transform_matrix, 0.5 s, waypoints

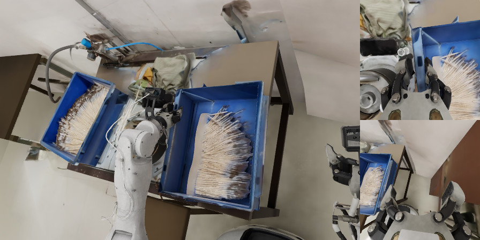R 460 -240 318, 83 14 -55, 17 -99 1, 120. L 565 314 115, 70 -2 -71, -1 -100 1, 24. Camera 319 -174 881, 23 51 -83, 22 -86 -46
right matrix: 0.537 0.171 0.826 0.460 0.105 -0.985 0.136 -0.240 0.837 0.014 -0.547 0.318; gripper: 0.120
left matrix: 0.713 -0.013 0.701 0.565 -0.001 -1.000 -0.018 0.314 0.701 0.012 -0.713 0.115; gripper: 0.024

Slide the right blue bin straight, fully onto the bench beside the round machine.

left matrix: 0.706 -0.062 0.706 0.564 -0.043 -0.998 -0.045 0.337 0.707 0.001 -0.707 0.118; gripper: 0.000
